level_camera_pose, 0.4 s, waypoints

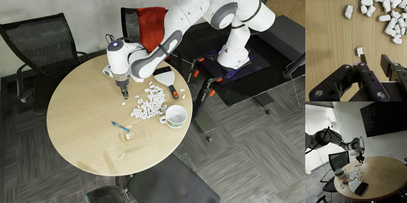R -156 793 566, -1 100 -3, 31 -3 -95, 30. Camera 897, 0 83 55, 100 0 0
R461698391499600497531497405030

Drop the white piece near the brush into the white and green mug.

R453703394500600500538500407031
